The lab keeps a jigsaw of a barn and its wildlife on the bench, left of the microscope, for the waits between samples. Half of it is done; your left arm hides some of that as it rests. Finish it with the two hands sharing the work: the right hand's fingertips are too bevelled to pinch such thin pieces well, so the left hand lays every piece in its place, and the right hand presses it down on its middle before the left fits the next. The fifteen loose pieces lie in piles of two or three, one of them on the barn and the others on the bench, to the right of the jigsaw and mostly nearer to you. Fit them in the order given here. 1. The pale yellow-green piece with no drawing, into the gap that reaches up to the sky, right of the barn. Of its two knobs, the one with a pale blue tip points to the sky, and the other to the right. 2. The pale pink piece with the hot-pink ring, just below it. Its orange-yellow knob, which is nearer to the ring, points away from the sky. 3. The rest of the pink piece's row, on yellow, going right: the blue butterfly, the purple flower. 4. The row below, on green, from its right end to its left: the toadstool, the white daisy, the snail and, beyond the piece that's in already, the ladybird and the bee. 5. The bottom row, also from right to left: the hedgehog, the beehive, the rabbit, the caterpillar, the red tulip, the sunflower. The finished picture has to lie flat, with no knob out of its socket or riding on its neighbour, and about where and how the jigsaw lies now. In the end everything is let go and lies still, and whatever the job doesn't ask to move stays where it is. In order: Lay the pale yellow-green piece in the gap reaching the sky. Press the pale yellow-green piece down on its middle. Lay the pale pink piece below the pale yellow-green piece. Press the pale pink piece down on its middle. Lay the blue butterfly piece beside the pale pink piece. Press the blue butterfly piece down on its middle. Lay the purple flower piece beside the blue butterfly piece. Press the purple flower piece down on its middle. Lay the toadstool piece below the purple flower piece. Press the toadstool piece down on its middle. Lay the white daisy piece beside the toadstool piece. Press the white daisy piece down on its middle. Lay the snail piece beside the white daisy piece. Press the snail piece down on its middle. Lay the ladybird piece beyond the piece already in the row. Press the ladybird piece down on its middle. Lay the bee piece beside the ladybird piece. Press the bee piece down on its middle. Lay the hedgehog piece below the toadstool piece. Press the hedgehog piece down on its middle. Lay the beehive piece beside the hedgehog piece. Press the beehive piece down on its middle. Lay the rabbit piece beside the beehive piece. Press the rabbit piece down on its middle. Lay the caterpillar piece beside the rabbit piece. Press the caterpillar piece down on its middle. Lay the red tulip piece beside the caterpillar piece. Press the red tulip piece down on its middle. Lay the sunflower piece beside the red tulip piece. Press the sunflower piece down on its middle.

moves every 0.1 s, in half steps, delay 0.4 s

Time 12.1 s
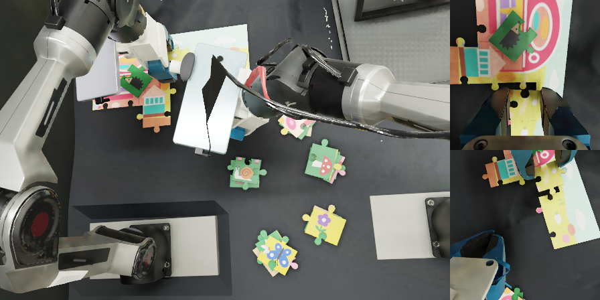C575 R468667303453587514523496597000 L442666331492598517493483598040

R498488496 L501512498
R500492497 L501510498
L501508498
L501508498
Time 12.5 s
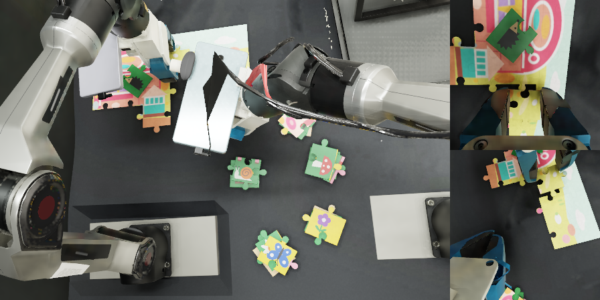C575 R468667302452587514523496597000 L442668331492599514492485599040

L501508498
L501508498
L500504500
hold
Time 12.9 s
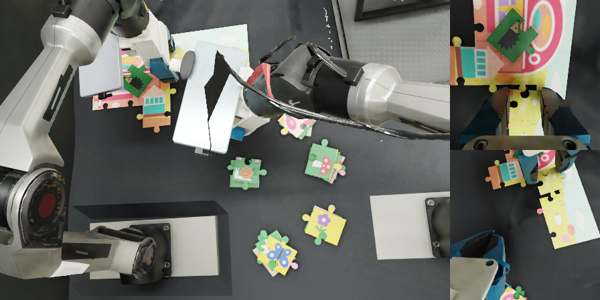C575 R468666302452587514523497597000 L442669331492599513491486599040

hold
hold
hold
L499504502498502499500
